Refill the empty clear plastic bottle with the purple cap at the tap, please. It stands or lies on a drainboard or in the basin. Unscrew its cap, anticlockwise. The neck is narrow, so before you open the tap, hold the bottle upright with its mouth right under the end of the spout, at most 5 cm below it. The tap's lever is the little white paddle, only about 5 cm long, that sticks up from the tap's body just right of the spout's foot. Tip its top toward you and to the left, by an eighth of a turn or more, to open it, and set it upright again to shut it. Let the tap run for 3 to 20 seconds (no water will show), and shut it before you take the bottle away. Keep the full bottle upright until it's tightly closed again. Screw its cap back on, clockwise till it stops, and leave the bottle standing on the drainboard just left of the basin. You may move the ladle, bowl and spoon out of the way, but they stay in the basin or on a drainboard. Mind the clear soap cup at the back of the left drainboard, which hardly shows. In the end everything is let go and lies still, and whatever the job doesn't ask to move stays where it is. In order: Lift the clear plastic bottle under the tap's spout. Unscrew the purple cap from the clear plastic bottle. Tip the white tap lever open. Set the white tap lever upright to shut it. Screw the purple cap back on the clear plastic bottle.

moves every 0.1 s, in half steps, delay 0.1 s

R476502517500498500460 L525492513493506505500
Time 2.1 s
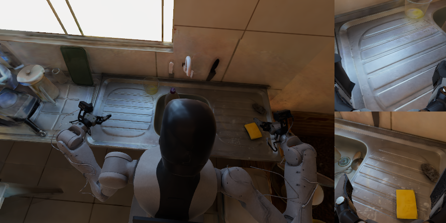C562 R632711360475528593597502525121e626708229 L410738381547525585588500452120e421760276

R452502535502496500460 L551484526489510509500
R435502543502494500460 L565476531489514511500
R435504541502494500476 L567478528489514511500e430460500
R433502541504492500487 L570480526491514511500e422452495
R435504539502494502500 L570492520489514511500
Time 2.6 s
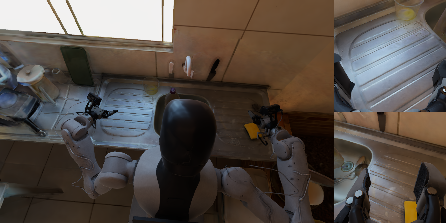C562 R619711370472526593596502528066e630707234 L424733388552537577583502444120e411754279

R434504537502496502500 L570488520491512507500
R430504534502494500500 L572484518493510507500e453464523
R430504532502494500500 L573484516495510508500e449458521
R430504531 L571492510495510506500
R428506528502494500500 L574490508498508504500
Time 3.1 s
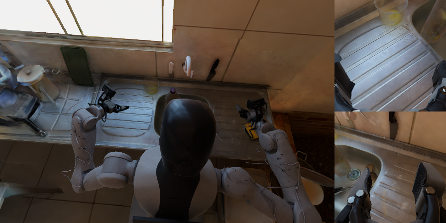C562 R603711379470524593595503530065e636706244 L441730393556544570578501437120e400746284

R427506526502494500500 L574486508498508502500
R429508524 L576486504500508500500e481478530
R423506524500496500500 L576488502502506500500e485482527
R425506522502494500500 L575492498502506502500
R425506520 L546494499
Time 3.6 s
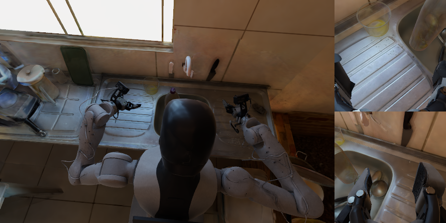C562 R586712386468522592595502532065e641704258 L459727394559545568575501434120e397743291

R424508516 L516498498
R422506514 L502500500
R422506512502496500500
R422506512
R422508510
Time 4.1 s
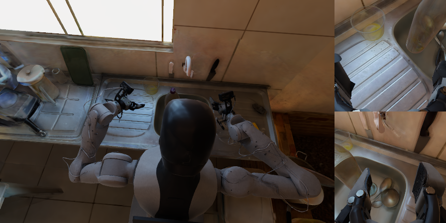C562 R568713391468520592595502532065e643702276 L461727394559544567574502433120e397742293

R421506507
R419506505502498502500
R421508503
R422510499
R422508497
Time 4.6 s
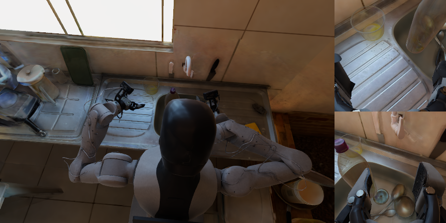C562 R550714392468519593595503532065e639701297 L461727394559544567574502433120e397742293

R422506499
R422504497502500500500
R426504498502494502500
R450504496500500500500
R462502500e430324553
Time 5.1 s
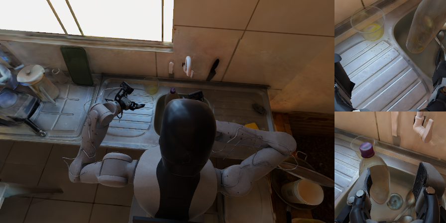C562 R532716392464519591593505536065e629693316 L461727394559544567574502433120e397742293

R470500499500508500500e426308548
R475496505505512492500e412316549
R487496513507514489500e415358539
R483494510507510491500e428408530
R475494503505502494500
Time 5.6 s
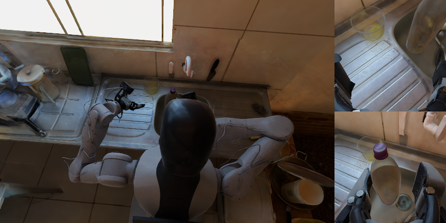C562 R525716392469519593595504531065e618675324 L461727394559544567574502433120e397742293

R478498500
R482500500
R484502500e471474509
R486500500e467468506
R488496501
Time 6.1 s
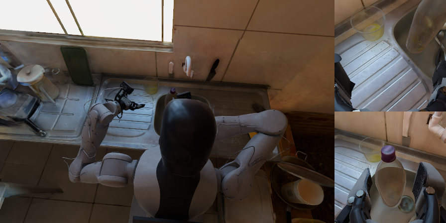C562 R520716391469519593595504531065e611669327 L461727394559544567574502433120e397742293

R490498501
R490500499e472476503
R494500499e476476501
R498496502
hold
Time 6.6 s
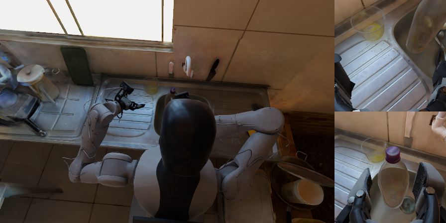C562 R519716391469518593595503531065e605665328 L461727394559544567574502433120e397742293

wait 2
R491504529502502500500
R482510556
R487512543e459476508
R490510537e455468503
R485502545
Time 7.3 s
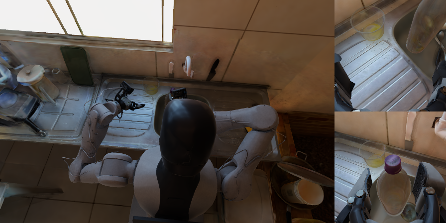C562 R515718400469518593595504531065e599663330 L461727394559544567574502433120e397742293

R487506547
R493506525
R494508519e470482499
R492508521e466478498
R493500523
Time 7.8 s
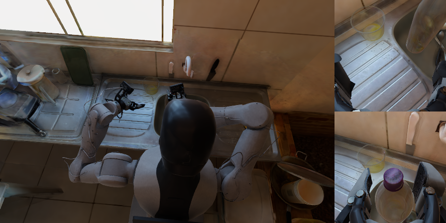C562 R513719408469518593595503531065e593660331 L461727394559544567574502433120e397742293

R496500520
R496502514
R497506512
R495506511e482492500
R495506511e480490500
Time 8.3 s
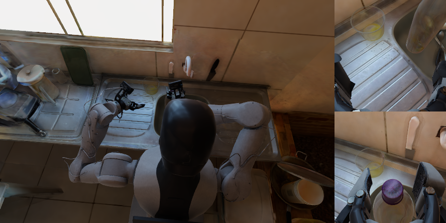C562 R512720412469518594595504531065e589659332 L461727394559544567574502433120e397742293

R497500512
R499500508
hold
hold
hold
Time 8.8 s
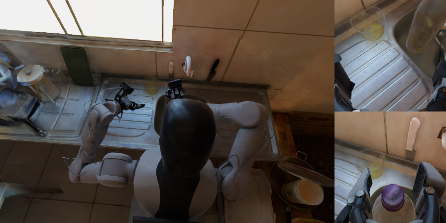C562 R511720413469517594595503530065e587658332 L461727394559544567574502433120e397742293

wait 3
R498504500500500498460
R498506498498498498460
R500504498498498500460
R502500500500500500466
R500498500502500500474
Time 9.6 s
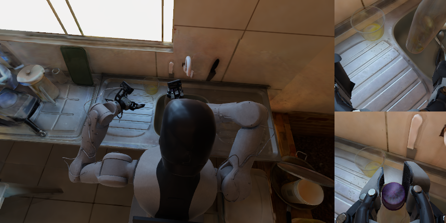C562 R511721413469518593595503531027e587658331 L461727394559544567574502433120e397742293

R500498500502500500474
R501470492500500500474
R500440484
R498428484
R509440477 L530496499500502498500
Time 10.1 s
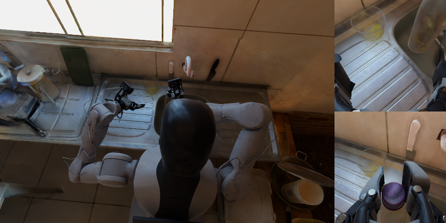C562 R511713411469519593595503531027e589654327 L461727394559544567574502433120e398743294

R520448468502498500490 L559494498502502496500
R522448464 L573492494504504496500
R530456461502496500490 L578494490505504494500
R539468456502494500490 L578494490507504493500
R545476457502494500490 L576494488507504493500
